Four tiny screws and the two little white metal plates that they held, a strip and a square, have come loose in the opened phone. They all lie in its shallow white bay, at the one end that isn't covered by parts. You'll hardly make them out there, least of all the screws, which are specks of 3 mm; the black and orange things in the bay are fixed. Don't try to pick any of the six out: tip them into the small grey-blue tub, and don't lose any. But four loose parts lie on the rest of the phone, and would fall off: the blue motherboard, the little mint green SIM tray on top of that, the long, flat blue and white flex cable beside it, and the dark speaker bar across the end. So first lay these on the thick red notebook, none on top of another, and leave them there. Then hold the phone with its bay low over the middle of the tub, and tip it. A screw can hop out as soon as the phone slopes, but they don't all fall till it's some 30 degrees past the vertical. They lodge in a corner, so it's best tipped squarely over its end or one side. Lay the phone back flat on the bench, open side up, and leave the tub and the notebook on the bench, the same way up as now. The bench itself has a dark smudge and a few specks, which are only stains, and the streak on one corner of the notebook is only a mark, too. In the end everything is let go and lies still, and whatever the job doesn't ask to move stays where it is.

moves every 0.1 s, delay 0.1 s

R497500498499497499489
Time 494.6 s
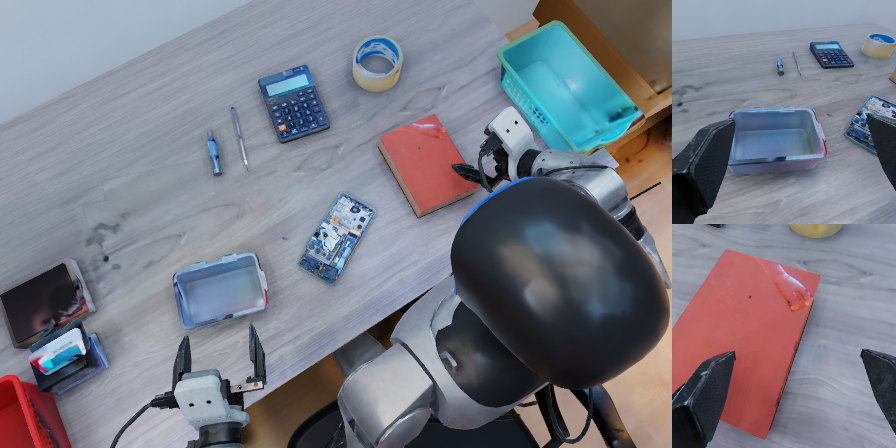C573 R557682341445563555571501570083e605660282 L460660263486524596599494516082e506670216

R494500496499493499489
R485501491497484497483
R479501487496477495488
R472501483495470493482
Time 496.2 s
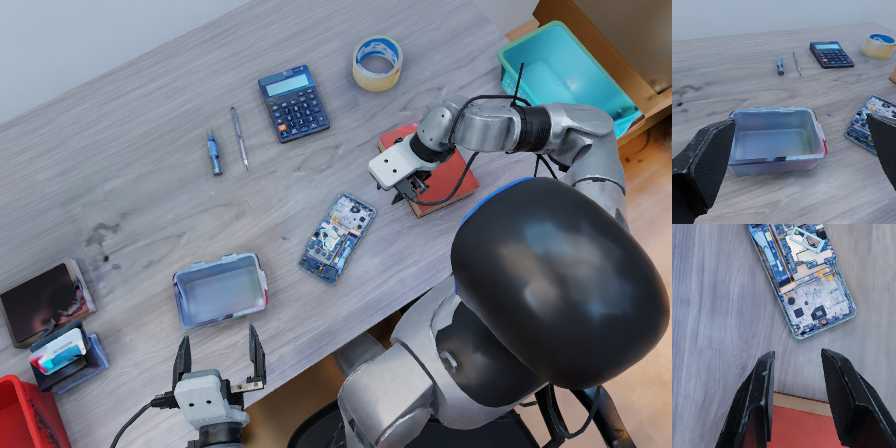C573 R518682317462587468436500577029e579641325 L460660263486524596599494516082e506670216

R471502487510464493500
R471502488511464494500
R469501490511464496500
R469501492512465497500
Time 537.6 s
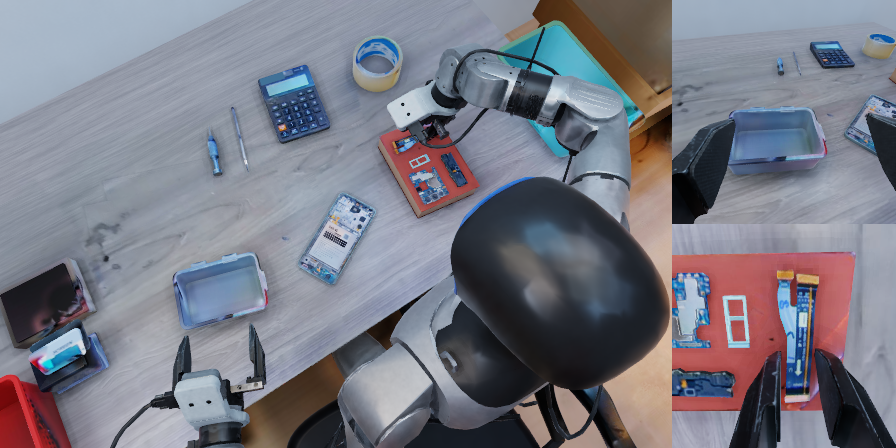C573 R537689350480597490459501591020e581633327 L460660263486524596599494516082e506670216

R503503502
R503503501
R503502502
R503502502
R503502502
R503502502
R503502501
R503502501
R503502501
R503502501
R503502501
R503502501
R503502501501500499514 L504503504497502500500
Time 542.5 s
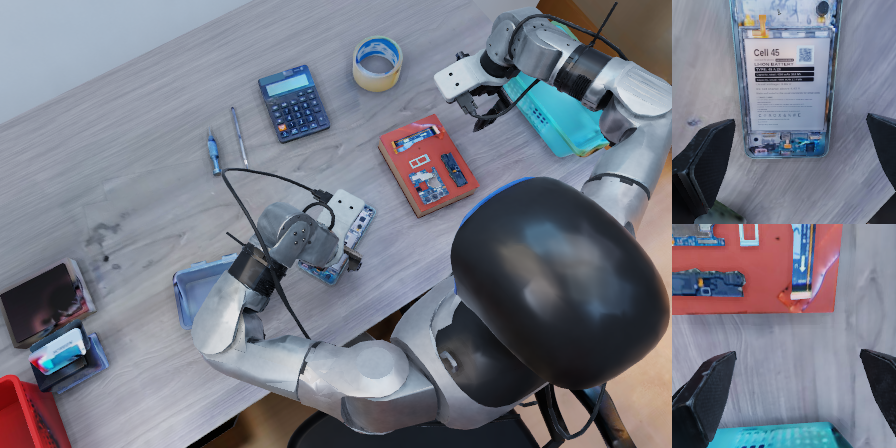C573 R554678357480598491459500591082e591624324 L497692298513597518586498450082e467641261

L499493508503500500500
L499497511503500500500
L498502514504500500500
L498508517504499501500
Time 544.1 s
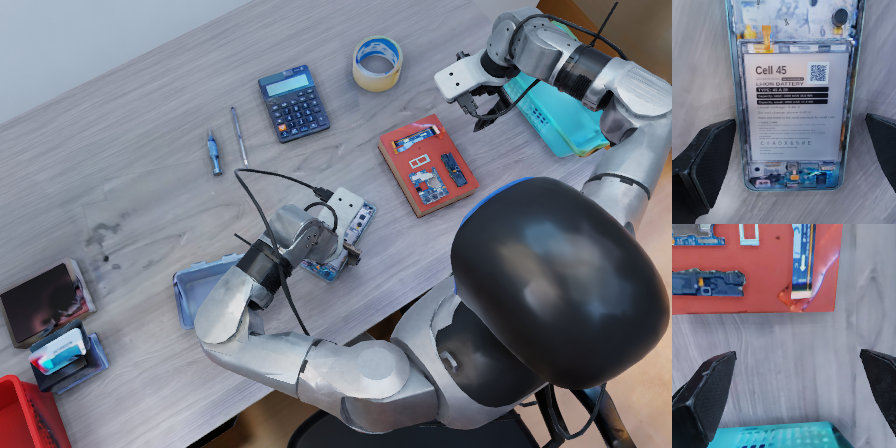C573 R554678357481598491459500591082e591624324 L497699302514597521586498449081e467641263

L499500504
L499500503
L499500503
L499500503
L499500503
L499500503
L499500503
L499500503
L499500503
L499500503
L499500503500500501474
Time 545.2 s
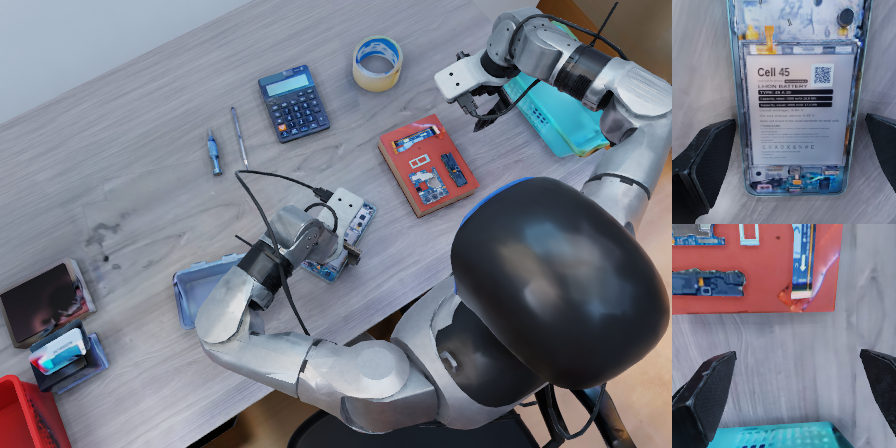C573 R554678357481598491459500591082e591624324 L497699302514597521586499449081e467641263

L499500503500500501474
L500500502500500500482
L501499502500501500482
L501499502500501500482
L500497501
L500494500
L500479500
L500465501
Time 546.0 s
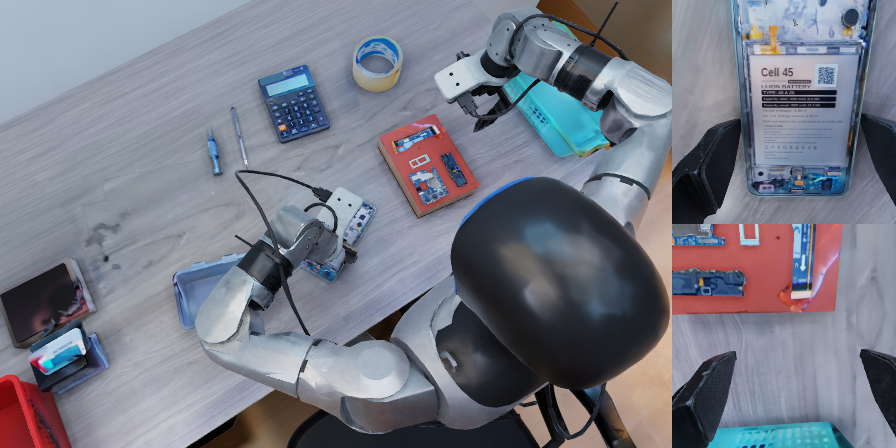C573 R554678357481598491459500591082e591624324 L497699302513597520586499449074e467640263

L490456503502502499490
L481455505504502499490
L472468501503503500490e492471483
L469479505505503501490e494475482
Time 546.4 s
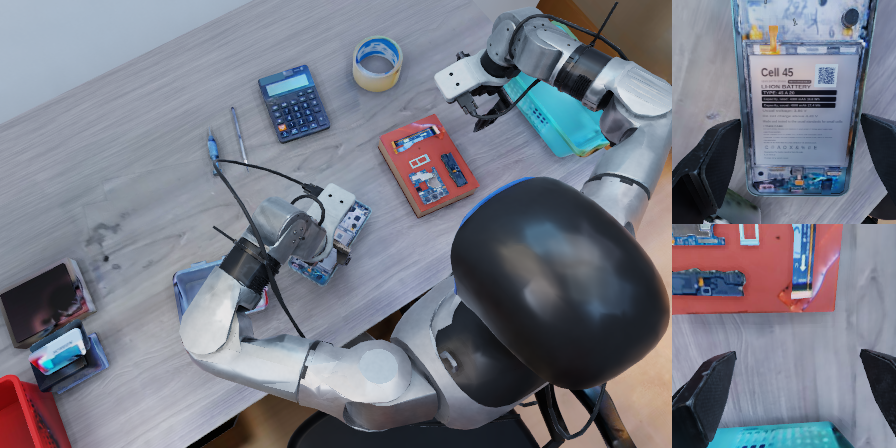C573 R554678357481598491459500591082e591624324 L493688299515597517585496448074e465634260

L465489503505504502490
L465493502504505501490
L454492498505506503490
L448491495506506503490
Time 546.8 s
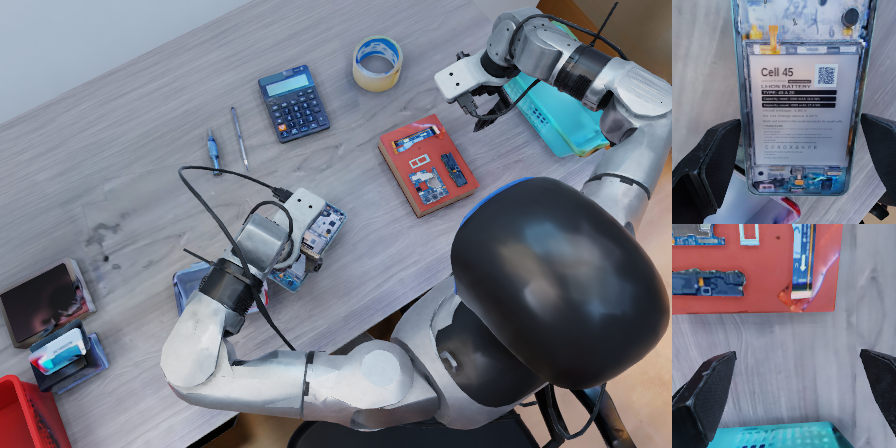C573 R554678357481598491459500591082e591624324 L483686296517597516584494446074e463628253

L442492488505507503490
L441492485505508503490
L442493478504508503490
L442492475504508503490
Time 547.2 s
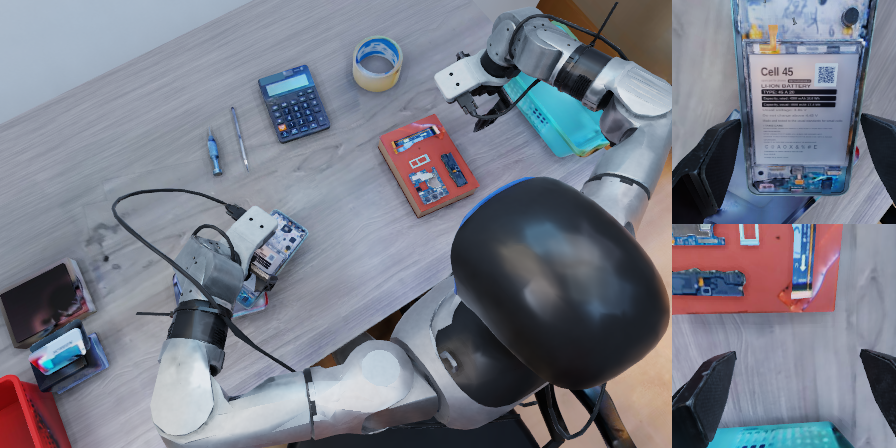C573 R554678357481598491459500591082e591624324 L466686289519597516581494441074e463624241

L445492471504508503490
L447491469504508503490
L450491465504507504490
L454491464504507504490
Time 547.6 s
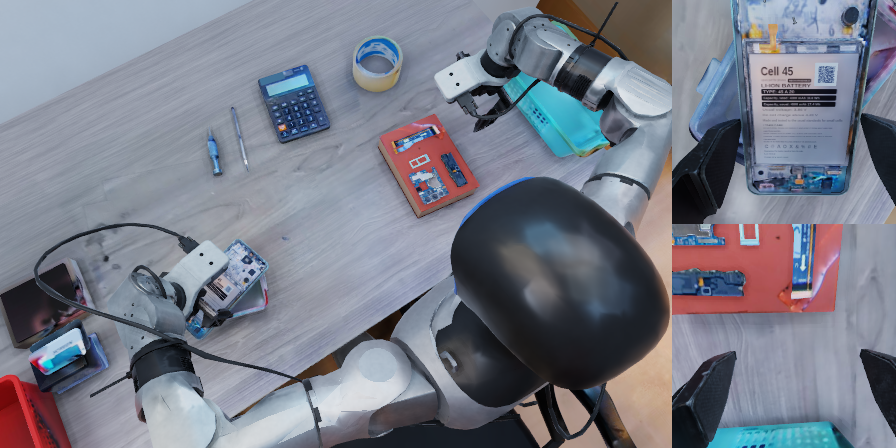C573 R554678357481598491459500591082e591624324 L447686276521596516575494434074e464623234

L461490468504505504490
L468490473503504503490
L478491485504502503490
L484491493504500503490
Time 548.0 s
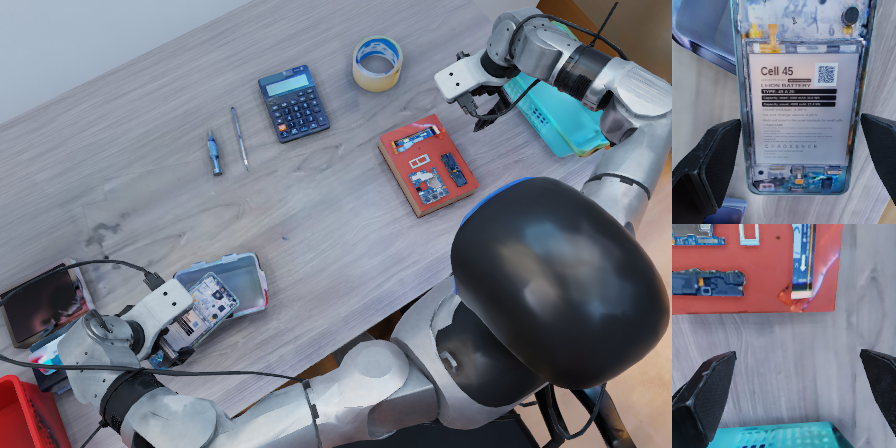C573 R554678357481598491459500591082e591624324 L436686263521597514570495429074e464626234

L489491498504499502490
L492492502503499502490
L493493504503499502490
L494493504503498502490
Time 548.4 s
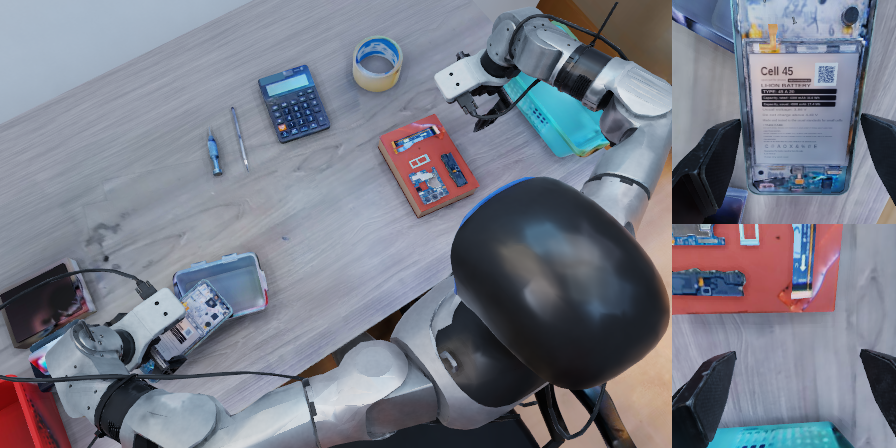C573 R554678357481598491459500591082e591624324 L435686261521597515569496428074e464627235

L494493504503498502490
L494493504503498502490
L494493504503498502490
L494493504503498502490
L494493504503498502490
L494493504503498502490
L494493503503498502490
L496495503
L497497502
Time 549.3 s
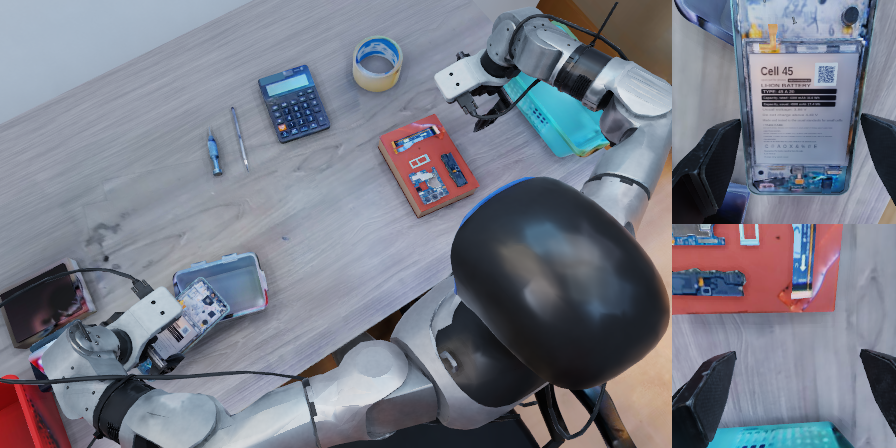C573 R554678357481598491459500591082e591624324 L434685262520597516570497429074e464627235

L498498502
L498498502
L499498502
L499498502
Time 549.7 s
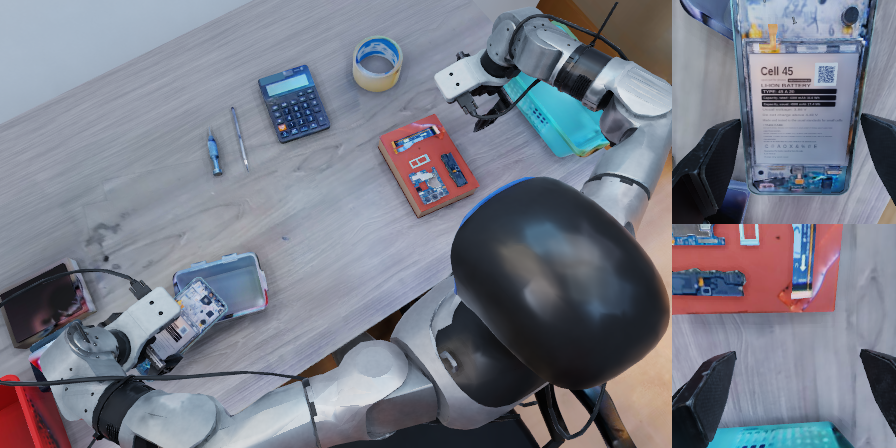C573 R554678357481598491459500591082e591624324 L433684262520597517571498429074e464627235

L499498502
L499498502
L500499502
L500499502
L500499502
L499498502
L499498501
L499499501
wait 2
L498498502499502502490
L498496502498503503490
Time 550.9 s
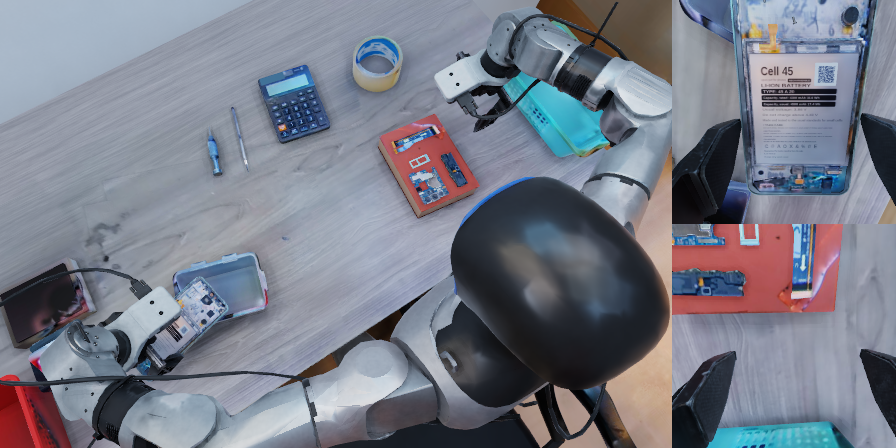C573 R554678357481598491459500591082e591624324 L433684262520596517570498429074e464626235

L495493504494508506490
L493491505491511508490
L491488509489515512490
L491487510488517514490
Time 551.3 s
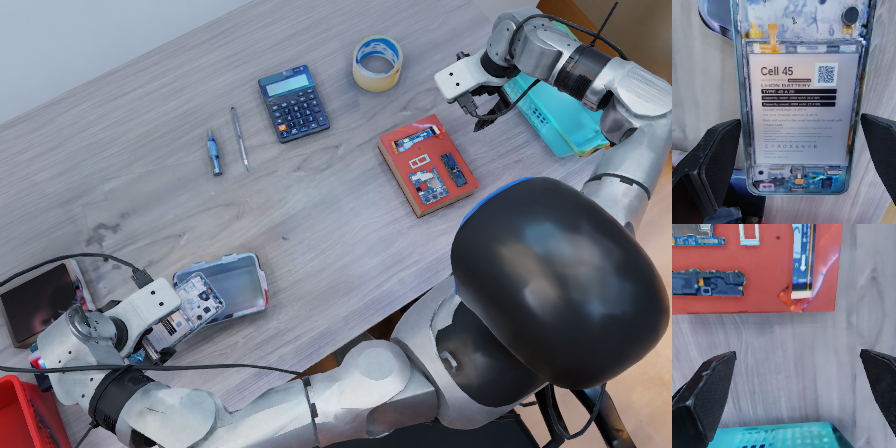C573 R554678357481598491459500591082e591624324 L431681265514598511564500423074e463625236

L493486512487519516490
L493487513488519516490
L495487515489520517490
L495487516490520517490
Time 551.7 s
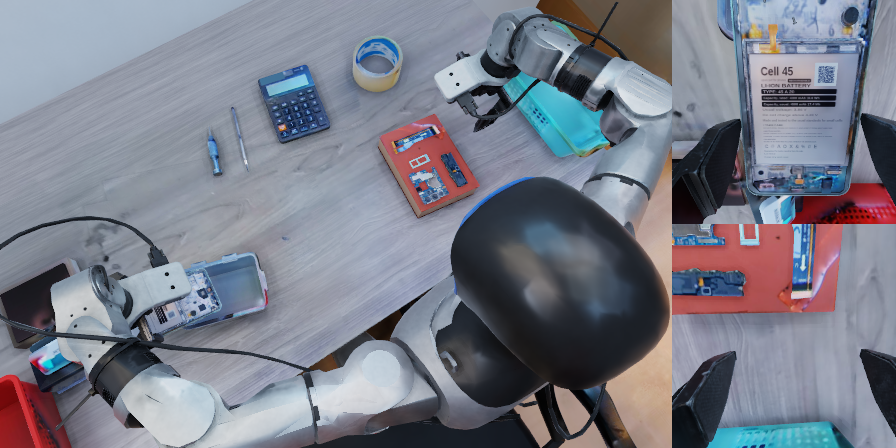C573 R554678357481598491459500591082e591624324 L429676269499600500548500412074e463622238

L498486518492521518490
L498486519493521518490
L500486520495521519490
L501486521497522519490
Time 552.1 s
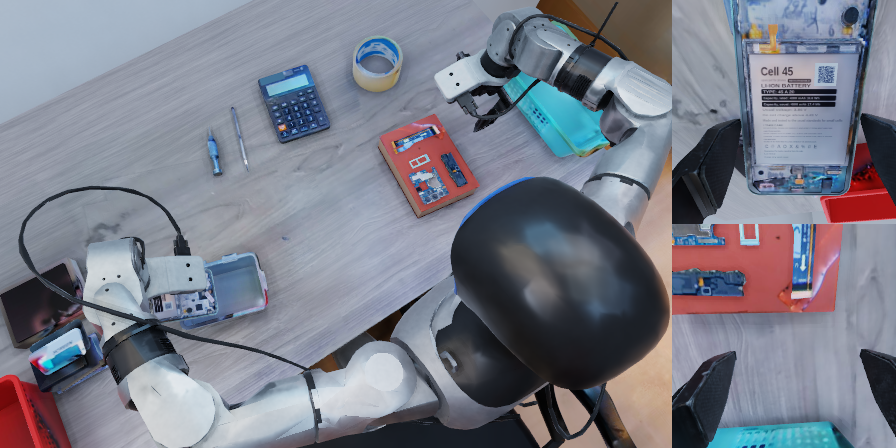C573 R554678357481598491459500591082e591624324 L429672275478597493523498403074e464620239

L504486521499522518490
L504486522500523518490
L506485522501523518490
L507485522502524518490
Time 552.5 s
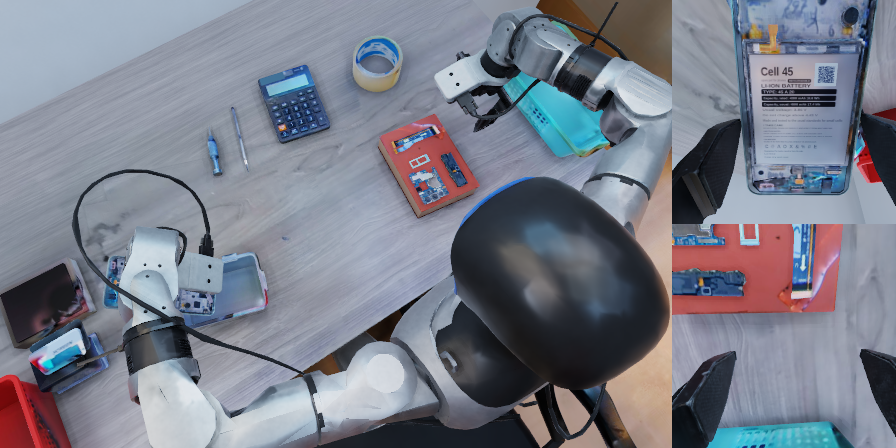C573 R554678357481598491459500591082e591624324 L431669280460591499498498400074e464619237

L509485520504524518490
L510486520505524518490
L511486519506524518490
L513487518506524517490
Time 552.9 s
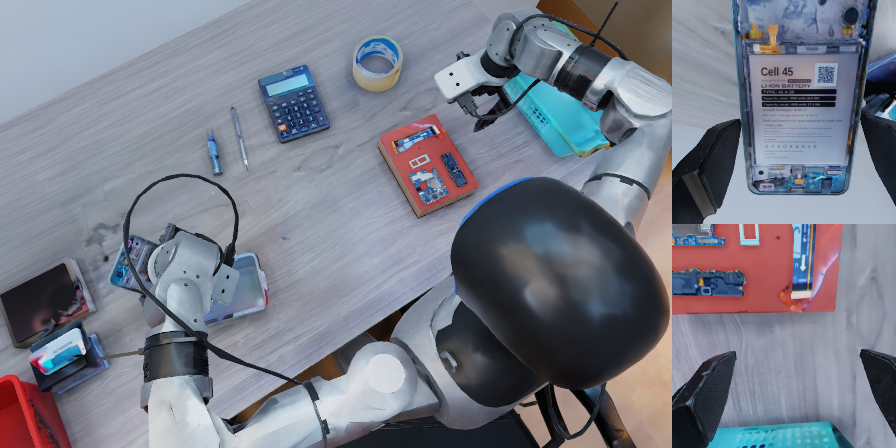C573 R554678357481598491459500591082e591624324 L434665285446583514473499404074e466618232

L514488515507524517490
L515490515508525516490
L515492512509524516490
L516494510509524515490
